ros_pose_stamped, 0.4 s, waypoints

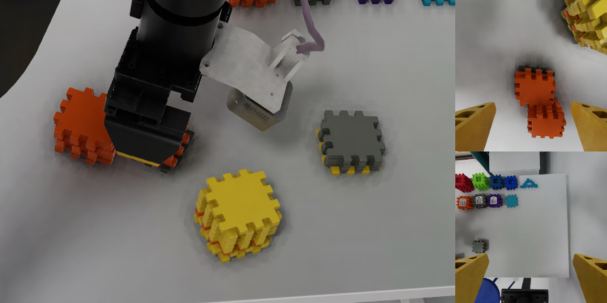R 276 -352 301, 46 1 -89, 0 -100 -2, 94. L 250 65 52, 1 0 -100, -93 38 -1, 83. Camera -247 215 721, 54 -24 -81, -15 -97 19
right_pose: {position: {x: 0.2757, y: -0.3522, z: 0.3013}, orientation: {x: -0.972, y: 0.002, z: -0.236, w: 0.008}}
right_gripper: {position: 0.0940}
left_pose: {position: {x: 0.2502, y: 0.0650, z: 0.0521}, orientation: {x: -0.557, y: 0.830, z: -0.004, w: 0.004}}
left_gripper: {position: 0.0831}

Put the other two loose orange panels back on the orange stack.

right_pose: {position: {x: 0.2758, y: -0.3522, z: 0.3016}, orientation: {x: -0.972, y: 0.001, z: -0.236, w: 0.008}}
left_pose: {position: {x: 0.2456, y: 0.0647, z: 0.0219}, orientation: {x: -0.520, y: 0.854, z: -0.005, w: 0.005}}
left_gripper: {position: 0.0839}
